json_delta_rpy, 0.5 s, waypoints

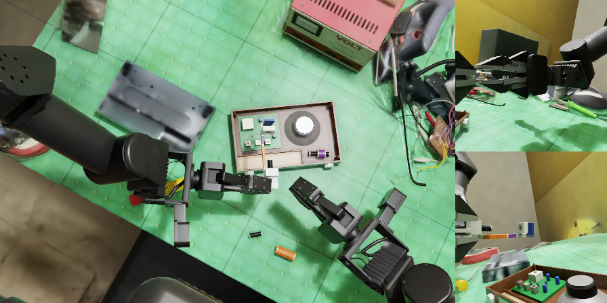R 337 -50 147, 25 97 -5, -18 0 -98, 17. L 307 16 149, 40 -91 -8, -18 0 -98, 5. Camera 202 35 1059, 14 8 -99, 48 -88 0

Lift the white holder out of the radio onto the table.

{"right": {"position": {"x": -11.7, "y": 34.2, "z": 0.2}, "rotation": {"roll": -0.1, "pitch": 0.0, "yaw": 0.1}}, "left": {"position": {"x": 1.0, "y": 0.1, "z": 0.8}, "rotation": {"roll": -0.1, "pitch": -0.1, "yaw": 0.1}, "grip": 0.00}}
